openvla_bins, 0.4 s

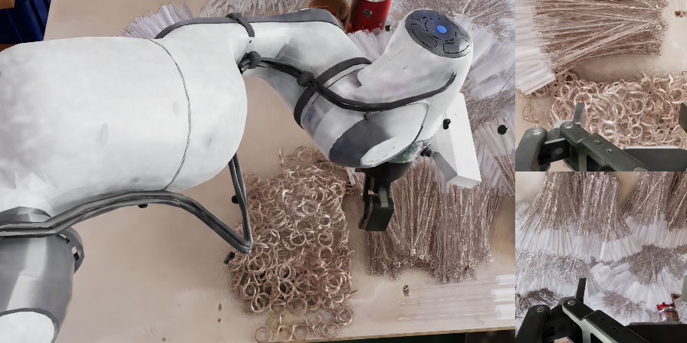R 441 -31 615, 1 9 100, -100 3 1, 88. L 154 39 861, -6 50 86, -3 86 -50, 88. Camera 890, 0 -53 -85

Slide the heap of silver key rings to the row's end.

128 128 128 128 128 128 255 130 129 127 129 127 125 254
